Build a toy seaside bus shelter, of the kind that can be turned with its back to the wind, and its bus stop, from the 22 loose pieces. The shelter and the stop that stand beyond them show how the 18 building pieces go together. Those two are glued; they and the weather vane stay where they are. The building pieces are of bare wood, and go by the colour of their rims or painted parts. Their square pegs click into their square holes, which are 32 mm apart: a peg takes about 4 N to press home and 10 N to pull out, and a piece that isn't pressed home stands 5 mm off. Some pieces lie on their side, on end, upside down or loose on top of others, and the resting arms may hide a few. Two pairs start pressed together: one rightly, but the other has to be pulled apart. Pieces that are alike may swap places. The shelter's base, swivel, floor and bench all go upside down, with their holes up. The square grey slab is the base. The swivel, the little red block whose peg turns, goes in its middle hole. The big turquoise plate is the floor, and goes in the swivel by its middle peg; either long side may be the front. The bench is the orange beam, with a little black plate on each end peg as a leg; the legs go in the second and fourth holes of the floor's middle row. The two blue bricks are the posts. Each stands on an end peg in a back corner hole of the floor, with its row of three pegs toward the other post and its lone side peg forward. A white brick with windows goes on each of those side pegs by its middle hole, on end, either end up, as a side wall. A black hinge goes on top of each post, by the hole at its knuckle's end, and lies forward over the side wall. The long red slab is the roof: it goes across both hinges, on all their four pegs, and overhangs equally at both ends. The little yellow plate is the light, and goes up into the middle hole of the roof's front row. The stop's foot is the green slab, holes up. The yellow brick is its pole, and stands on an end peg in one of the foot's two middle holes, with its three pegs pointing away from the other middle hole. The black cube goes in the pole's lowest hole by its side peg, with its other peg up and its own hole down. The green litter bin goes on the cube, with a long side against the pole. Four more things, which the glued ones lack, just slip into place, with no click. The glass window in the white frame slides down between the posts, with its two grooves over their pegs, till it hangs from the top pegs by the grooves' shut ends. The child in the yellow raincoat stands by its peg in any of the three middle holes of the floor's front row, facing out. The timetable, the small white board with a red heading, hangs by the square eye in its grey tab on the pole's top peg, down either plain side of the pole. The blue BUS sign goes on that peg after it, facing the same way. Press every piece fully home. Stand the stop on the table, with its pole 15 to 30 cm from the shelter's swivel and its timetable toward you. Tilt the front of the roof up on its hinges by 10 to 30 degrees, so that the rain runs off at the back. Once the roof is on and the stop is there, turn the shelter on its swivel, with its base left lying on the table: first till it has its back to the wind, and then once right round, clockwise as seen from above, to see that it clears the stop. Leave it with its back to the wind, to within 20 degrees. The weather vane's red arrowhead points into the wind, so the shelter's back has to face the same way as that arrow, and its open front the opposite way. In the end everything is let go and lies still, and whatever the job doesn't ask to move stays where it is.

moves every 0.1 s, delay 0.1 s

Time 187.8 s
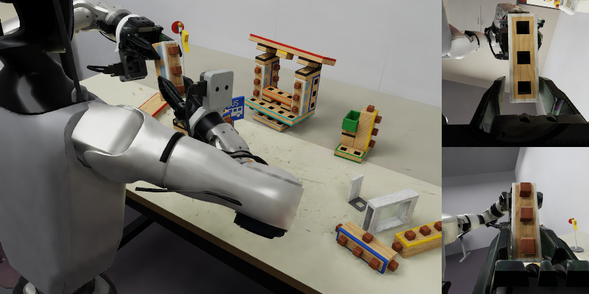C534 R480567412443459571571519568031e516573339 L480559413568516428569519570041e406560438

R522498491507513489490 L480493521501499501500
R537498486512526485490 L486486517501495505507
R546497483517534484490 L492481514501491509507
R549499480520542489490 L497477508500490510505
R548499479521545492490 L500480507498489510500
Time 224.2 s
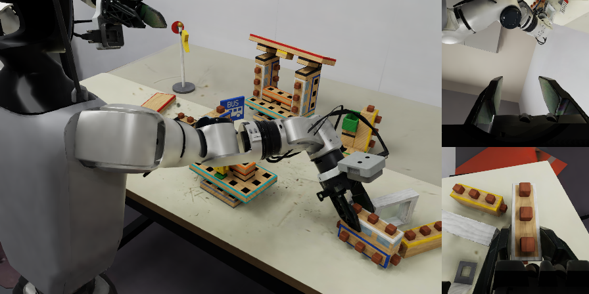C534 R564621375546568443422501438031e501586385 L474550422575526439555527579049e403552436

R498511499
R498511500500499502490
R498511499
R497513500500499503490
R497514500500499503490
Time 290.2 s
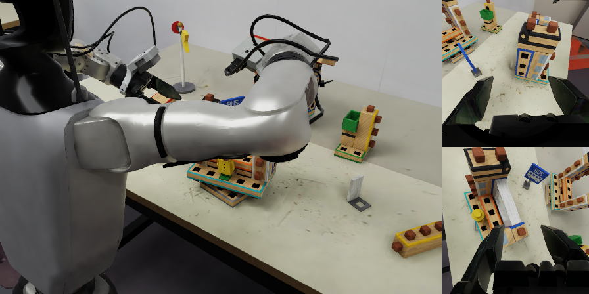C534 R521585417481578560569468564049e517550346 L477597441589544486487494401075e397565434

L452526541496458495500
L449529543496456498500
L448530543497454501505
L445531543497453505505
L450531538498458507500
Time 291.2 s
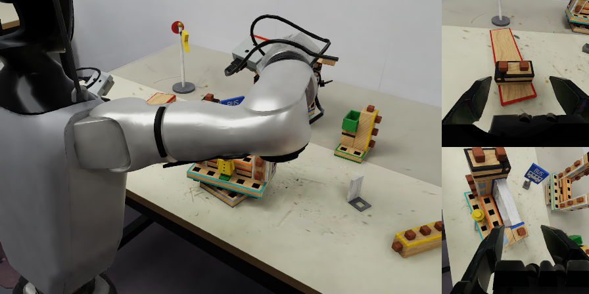C534 R521585417481578560569468564049e517550346 L444619472553547571582492443080e388569428

L495502502501499503500
L496504499
L496504498
L496504498
L497504498
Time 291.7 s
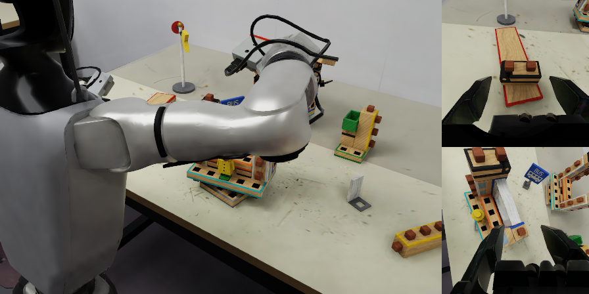C534 R521585417481578560569468564049e517550346 L443619474551547572584493446080e388571427

L497504498
L497503498
L498502499
hold
hold
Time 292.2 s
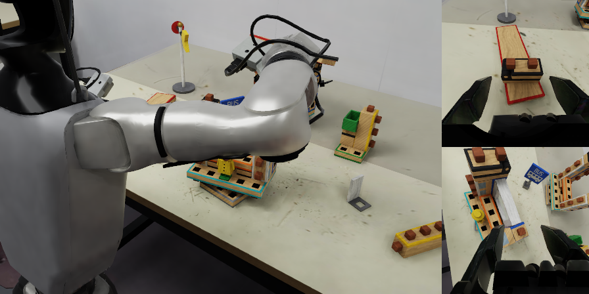C534 R521585417481578560569468564049e517550346 L442620473550548572583494445080e388571427

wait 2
L506504506
L511507512
L512509517
L511510519
L508508516
L506505512
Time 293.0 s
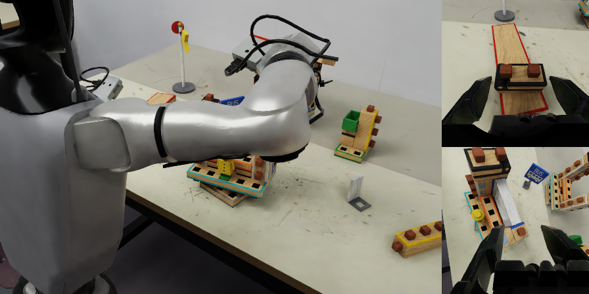C534 R521585417481578560569468564049e517550346 L447624478550548572584494445080e391576429

L503502507
L503499504
L502498502501500499460
L503497501500501498460
L503497502501500498460
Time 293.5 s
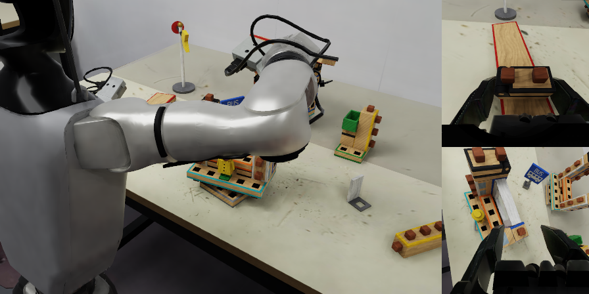C534 R521585417481578560569468564049e517550346 L447626480550549572584495446065e393578430

L502497502501500499460
L501497502501500499460
L501498501500500499460
L501498501
L500498501
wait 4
R510496502503503505500 L504488500500501500490
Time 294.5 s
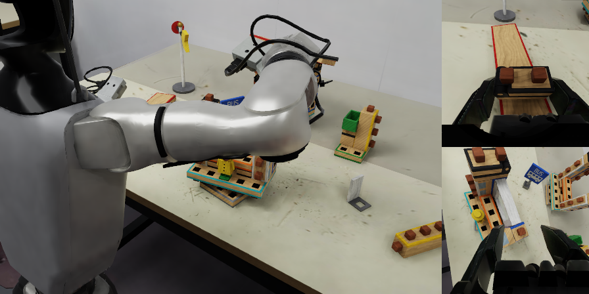C534 R521585417481578560569468564049e517550346 L448625480550548572583494445063e393577430

R519493504506505511500 L508476499500502499490
R533486508513509518500 L523464495499507497490
R540481511518510521500 L536459491497511495490
R543478511521512519500 L549458487497515494490
R541478509521512515500 L554461483496517495490
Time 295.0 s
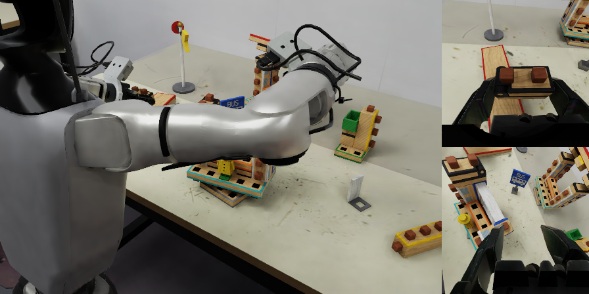C534 R533582419474565572582475552049e518553348 L457610480559544567578490438063e394572432

R532481507518510510500 L557464479497519495490
R525484506515508507500 L557465477497520496490
R514488503509504504500 L555466476498520496490
R506493501504502502500 L554467474499520497490e533505511
R501496500 L553469470499521497490e536504510
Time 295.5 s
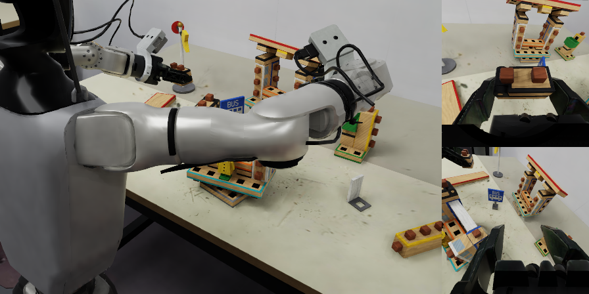C534 R545577421477545586591477536049e519558353 L483592470581540544554482418063e405569437

R499497501 L552468468501522498490
R499497501 L550466466504523498490
R499497501 L549473460504524499490
R499497501 L546483454505525502490
R500498500 L544487450505526503490
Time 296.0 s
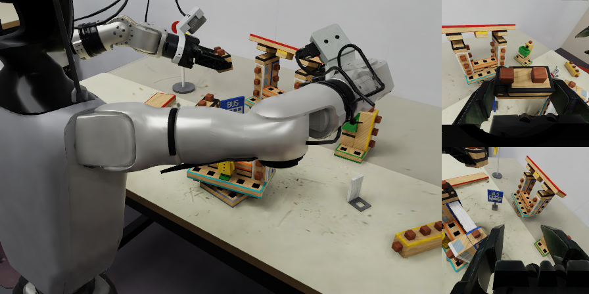C534 R545576422477545587591478536049e519558353 L507578453593534511519482403063e423567440

L539495445507527504490
L534502442509527505490
L527513442511526507490
L522520442512525508490e535499483
L514528454511520507490e526506486
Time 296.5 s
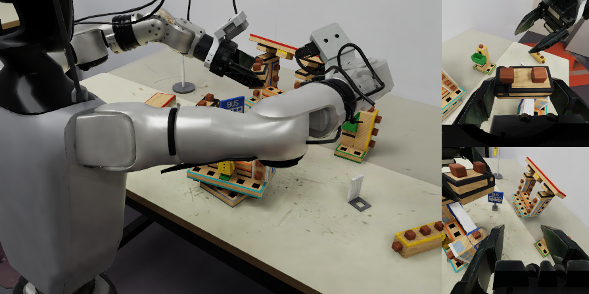C534 R545576422477544587591478536049e519557353 L523575428590538478480490402063e440562436

L508531466510515505490
L504528482507508503490
L503527488505505502490
L502515495503502501490
L502507497
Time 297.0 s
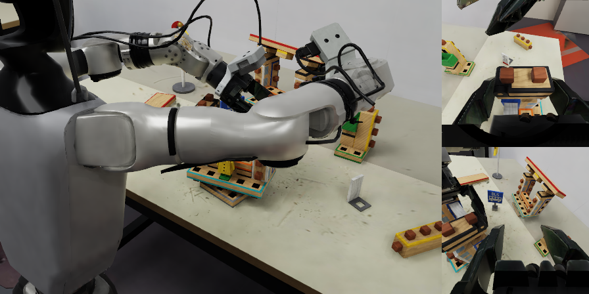C534 R545576422477544587591478536049e519557353 L527588414580548464460498408063e447566432

L501502498
L501501498
L501501497
L501501497
hold
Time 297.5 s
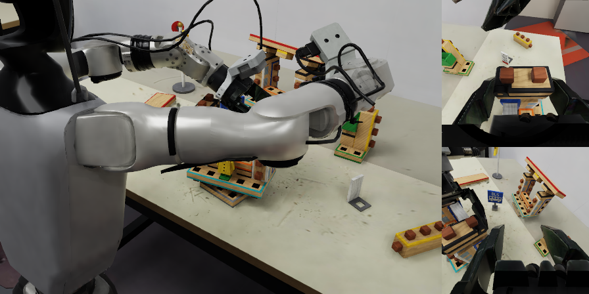C534 R545576422477544587591478536049e519557353 L527589414580548464460499408063e447567432

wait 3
L500501501
L499502501
L499502501
L499503501
L499503501
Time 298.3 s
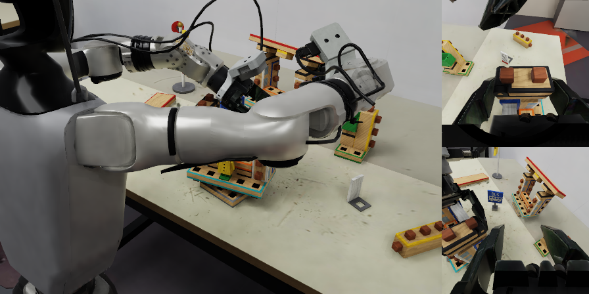C534 R545576422477544587591478536049e519557353 L527590413580549464459500409063e448567432

L499503501
L499503501
L499504500
L499504500
L500505500
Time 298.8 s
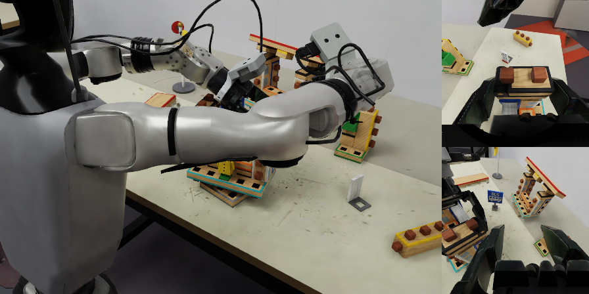C534 R545576422477544587591478536049e519557353 L527591413580549464459500409063e447567432

L500504500
L499503501
L499503501
L499503501
L499503501
L499502500
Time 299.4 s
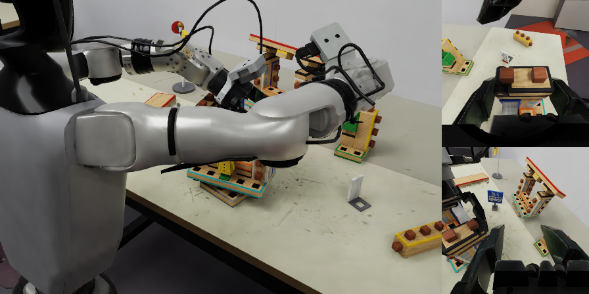C534 R545576422477544587591478536049e519557353 L527592413580548464459500409063e447568432

hold
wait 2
L500503500
L499505500
L499507500
L499508500500501501490
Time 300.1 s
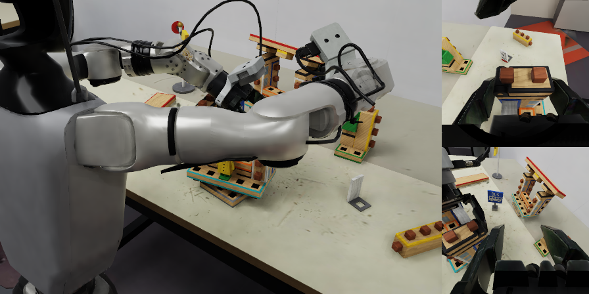C534 R545576422477544587591478536049e519557353 L527592413580548464459499409063e447569432

L499508500
L499507501
L498507501
L498507501
L498506501
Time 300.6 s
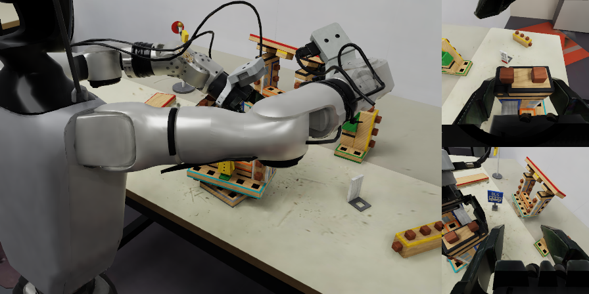C534 R545576422477544587591478536049e519557353 L527593413580547463459500409063e447569432

L498506501
L498506501
L498505500
L498505500
L499503500
L499502500
hold
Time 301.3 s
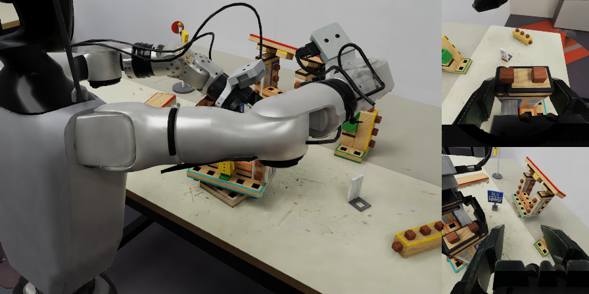C534 R545576422477544587591478536049e519557353 L527594414580548464459499409063e447569431

hold
L500502500
L499503500500501501490
L499503500
L499503500
L499503500
L499503500
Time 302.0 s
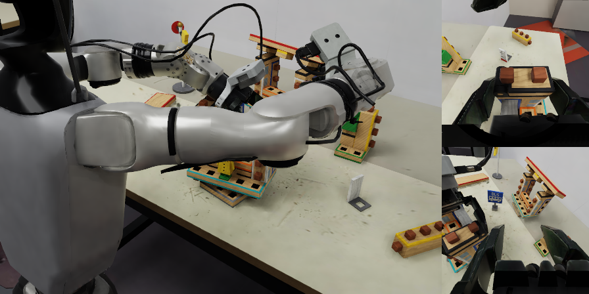C534 R545576422477544587591478536049e519557353 L527594413579548463458499409063e447569431

L499503500
L499503500
L499503500
L499503500
L499503500
L499503500
L499503500
L499503500
L499503500
L500501500
L500500499500500500490
L500500500500500500514
L500500499500500500513
L500500500500500500511
L504489499500501495500
L505488499500501495500
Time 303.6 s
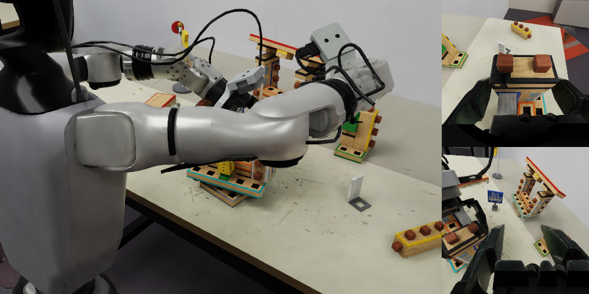C534 R545576422477544587591478536049e519557353 L525597414577552463458497409075e447570431

L504489499500500496500
L503492500
L494490503
L486487507
L483483510501500499500
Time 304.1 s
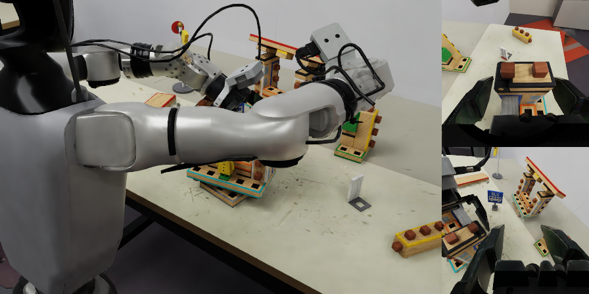C534 R545576422477544587591478536049e519557353 L525594415579549464458500409075e446569432

L486482510502500499500
L491477523506497498500
L494472535509493497500
L495474554511486498500
L495479566511480499500
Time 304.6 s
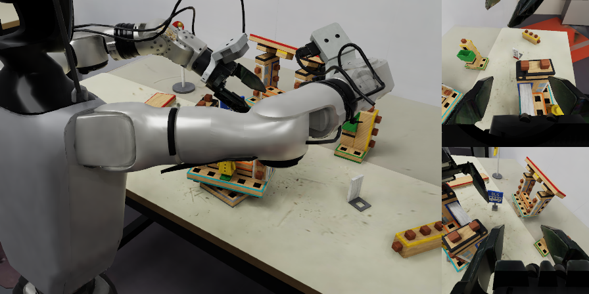C534 R545576422477544587591478536049e519557353 L520584425583549473464509407075e439563436

L488487574508475502500
L482493577506472503500
L472501576502470504500
L466506573500469505500
L458513566496469506500
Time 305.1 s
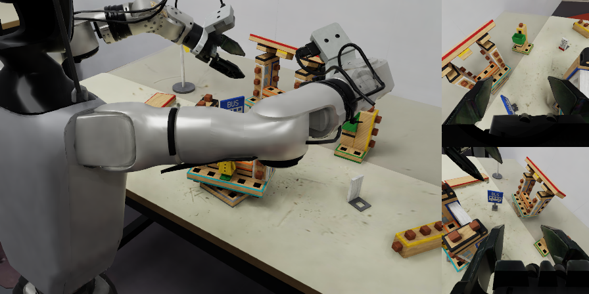C534 R545576422477544587591478536049e519557353 L513579457585552511501519402075e435559438

L453521560493468507500
L447528552490468506505e484513504
L444532546489469506505e484516504
L441535537487469506500
L439535532487469506500
